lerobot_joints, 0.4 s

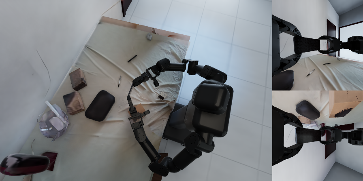R joints -19 -32 20 -95 51 -31 8, 541 -63 344, 62 78 1, 0 -1 100, 69. L joints -30 48 -43 -99 -40 -17 3, 540 58 345, 62 -79 0, 0 1 -100, 69. Camera 386 303 1449, 10 -28 -96, -94 -33 0
{"right_j1.pos": -18.6, "right_j2.pos": -32.5, "right_j3.pos": 19.8, "right_j4.pos": -95.0, "right_j5.pos": 50.5, "right_j6.pos": -31.3, "right_j7.pos": 8.4, "right_grip.pos": 73, "left_j1.pos": -30.3, "left_j2.pos": 48.4, "left_j3.pos": -43.1, "left_j4.pos": -99.3, "left_j5.pos": -39.5, "left_j6.pos": -17.0, "left_j7.pos": 2.8, "left_grip.pos": 73}

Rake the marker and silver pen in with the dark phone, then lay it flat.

{"right_j1.pos": -18.6, "right_j2.pos": -32.6, "right_j3.pos": 19.8, "right_j4.pos": -95.0, "right_j5.pos": 50.4, "right_j6.pos": -31.4, "right_j7.pos": 8.4, "right_grip.pos": 29, "left_j1.pos": -30.2, "left_j2.pos": 48.4, "left_j3.pos": -43.1, "left_j4.pos": -99.3, "left_j5.pos": -39.6, "left_j6.pos": -16.9, "left_j7.pos": 2.7, "left_grip.pos": 37}
